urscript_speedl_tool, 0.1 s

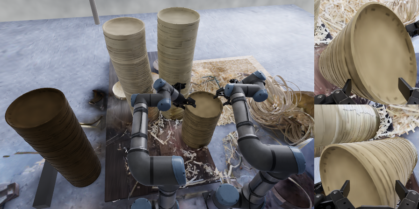R 428 911 858, -58 81 7, 78 58 -24, 87. L 226 909 802, 70 72 4, 67 -63 -38, 88. Camera 1320, 0 74 67, 100 0 0

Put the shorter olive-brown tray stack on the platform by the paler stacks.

speedl(in_tool([0.001, -0.003, 0.007, 0.00, 0.00, 0.00]), a=5) # right
rq_move(0) # right
speedl(in_tool([0.000, 0.004, 0.009, 0.00, 0.00, 0.00]), a=5) # left
rq_move(0) # left
